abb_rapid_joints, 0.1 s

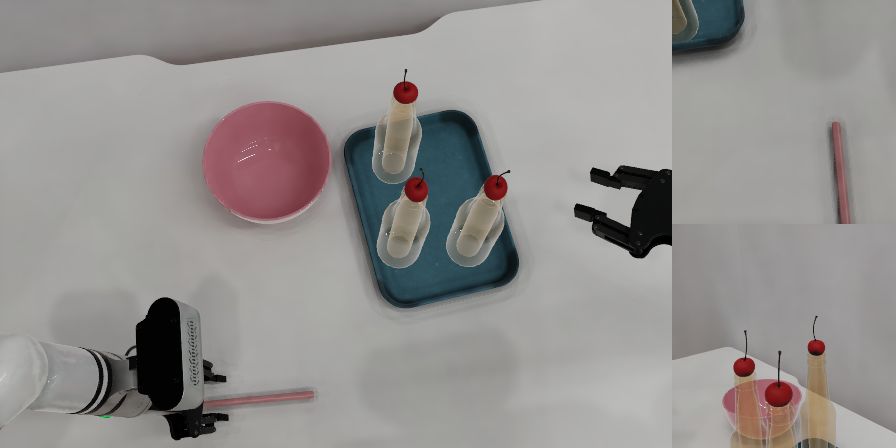R joints 45 77 -56 49 -86 -94 21, 375 -253 194, 58 75 -31, 79 -61 0, 35. L joints -25 -88 -55 -75 -82 61 257, 268 166 44, -3 -44 -90, -100 9 -1, 34. Camera 120 57 1033, 31 -6 -95, -18 -98 0
T_ROB_R: MoveAbsJ [44.8,77.0,-55.6,49.0,-86.0,-94.0,21.2], vmax, fine, tool0;
T_ROB_R: g_MoveTo 35.2;
T_ROB_L: MoveAbsJ [-24.8,-87.8,-54.7,-75.5,-82.0,61.4,257.2], vmax, fine, tool0;
T_ROB_L: g_MoveTo 34.4;

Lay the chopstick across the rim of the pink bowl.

T_ROB_R: g_MoveTo 34.0;
T_ROB_L: MoveAbsJ [-24.6,-88.3,-54.8,-74.4,-82.4,61.1,258.8], vmax, fine, tool0;
T_ROB_L: g_MoveTo 16.6;
